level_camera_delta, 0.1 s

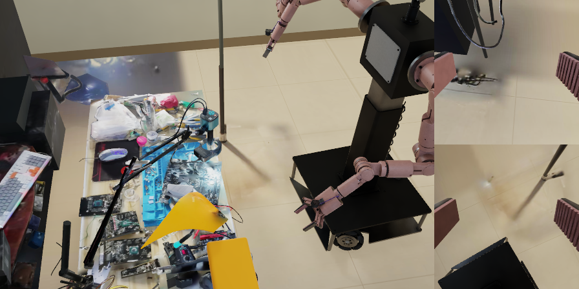R 242 1250 1964, -35 93 10, 27 0 96, 81. L 332 1519 1131, -72 67 -19, -26 -1 97, 81. Base. Camera 1512, 0 69 72, 100 0 0

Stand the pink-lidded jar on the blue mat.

R500500500 L500500500500500500500 B509497507
